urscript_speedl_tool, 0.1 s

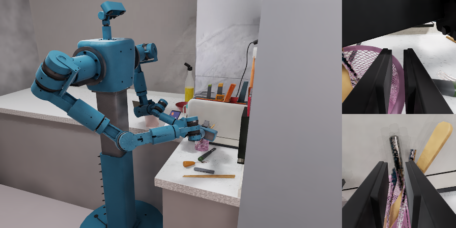R 194 571 1320, 30 26 92, 91 22 -36, 14. L 168 599 1290, 86 29 -42, -43 -1 -90, 9. Camera 695, 0 34 94, 100 0 0

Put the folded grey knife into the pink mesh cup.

speedl(in_tool([0.000, 0.000, 0.000, 0.00, 0.00, 0.00]), a=5) # right
rq_move(210) # right
speedl(in_tool([0.000, 0.000, 0.000, 0.00, 0.00, 0.00]), a=5) # left
rq_move(234) # left
